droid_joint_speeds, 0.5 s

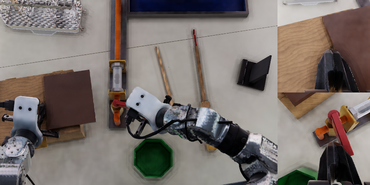R joints -51 -43 40 -13 69 61 -3, 309 -18 69, 41 57 -71, 80 -61 -3, 0. L joints -23 40 7 -19 -39 71 -6, 357 192 86, 79 -23 -57, -29 -96 -1, 0. Camera 72 8 930, 32 -5 -95, -16 -99 0

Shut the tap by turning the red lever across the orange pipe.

[-0.01, -0.02, 0.03, 0.03, -0.05, -0.03, 0.09, 1.00, -0.01, 0.01, 0.00, 0.02, -0.01, 0.03, -0.01, 1.00]
